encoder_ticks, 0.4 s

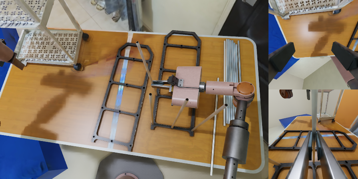R joints 125 -88 -80 -48 69 96 -99, 496 -115 138, 1 96 -27, 100 -1 -1, 7. L joints -120 -86 103 -112 -16 139 -21, 450 407 233, 0 0 -100, -1 -100 0, 78. Camera 241 -158 797, 31 17 -93, 20 -97 -10
3465,1049,1136,1498,2838,3140,925,7,686,1069,3220,772,1871,3633,1811,78

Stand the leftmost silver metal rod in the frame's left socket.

3464,1053,1127,1497,2846,3137,929,22,686,1069,3220,772,1871,3633,1811,78
